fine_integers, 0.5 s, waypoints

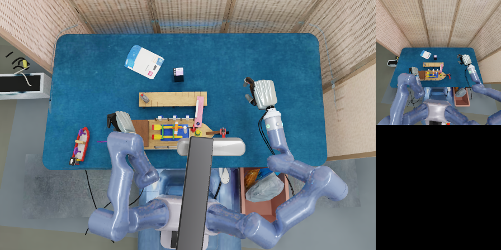R 500 -201 330, 19 65 -74, 88 23 42, 28, tips -33 84 130, -32 134 132, -28 83 92, -42 84 79, -72 98 93. L 349 336 193, -16 63 -76, 98 17 -7, 0, tips 14 91 118, 11 114 118, 15 85 84, 29 85 71, 58 99 87. Camera 167 9 1422, 17 1 -99, 6 -100 0
50014,-20094,33048,-15191,-22874,-10120,2795,-3314,8390,12975,-3167,13380,13174,-2779,8340,9200,-4188,8403,7851,-7176,9763,9271,34880,33622,19338,-16438,-19029,-5300,0,1375,9055,11761,1066,11392,11780,1496,8506,8436,2910,8495,7087,5777,9884,8724

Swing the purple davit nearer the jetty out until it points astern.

50014,-20095,33047,-15196,-22876,-10122,3337,-3314,8389,12976,-3159,13340,13166,-2778,8340,9197,-4188,8403,7850,-7164,9746,9255,34703,32255,17371,-19975,-14538,-5928,0,1375,9039,11777,1061,11372,11766,1495,8506,8434,2910,8495,7087,5780,9888,8729
